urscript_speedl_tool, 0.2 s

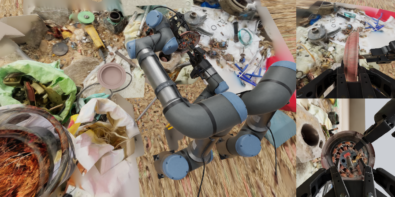R 359 846 576, -49 11 86, -4 -99 11, 53. L 293 820 628, 64 72 26, 43 -5 -90, 29. Camera 1051, 12 95 29, 99 -12 0

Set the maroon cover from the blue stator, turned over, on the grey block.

speedl(in_tool([-0.009, 0.004, -0.115, 0.05, 0.00, -0.01]), a=5) # right
rq_move(102) # right
speedl(in_tool([-0.002, -0.003, -0.010, 0.03, 0.08, 0.14]), a=5) # left
rq_move(254) # left
